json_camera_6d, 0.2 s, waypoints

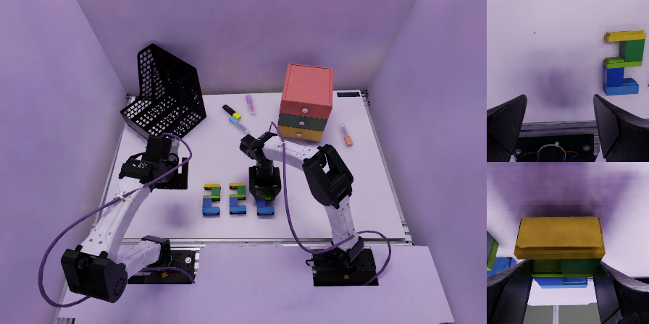R 79 128 1004, 4 65 76, 100 -3 -3, 62. L -234 72 903, 4 4 100, 100 3 -4, 74. Camera 952, -2 -52 -86
{"right": {"position": [0.079, 0.128, 1.004], "rotation": [-0.004, -0.761, 0.649, 0.999, -0.031, -0.029], "gripper": 0.062}, "left": {"position": [-0.234, 0.072, 0.903], "rotation": [0.029, -0.999, 0.038, 0.999, 0.027, -0.044], "gripper": 0.074}}

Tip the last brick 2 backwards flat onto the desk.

{"right": {"position": [0.076, 0.126, 1.009], "rotation": [-0.006, -0.773, 0.635, 0.999, -0.026, -0.022], "gripper": 0.074}, "left": {"position": [-0.250, 0.069, 0.905], "rotation": [0.030, -0.999, 0.036, 0.999, 0.029, -0.047], "gripper": 0.074}}
